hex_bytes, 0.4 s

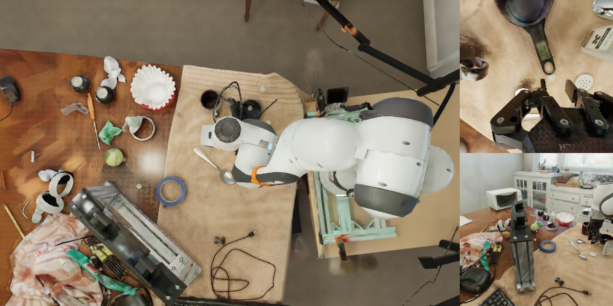R -4 1199 130, 2 100 0, 63 -1 -78, 40. Camera 1252, -1 100 8, 100 1 0

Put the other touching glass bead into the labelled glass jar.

8007FD8067FE7F77FD8D9
